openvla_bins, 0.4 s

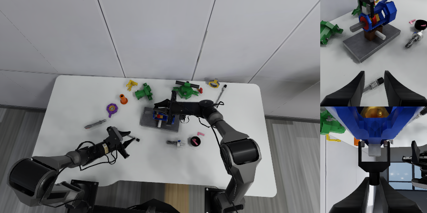R -14 5 849, -92 -3 40, -19 91 -37, 15. L -142 143 883, 68 -24 70, 58 75 -31, 33. Camera 958, -1 -38 -92

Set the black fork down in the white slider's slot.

128 128 129 128 128 128 0 128 128 128 128 128 128 88
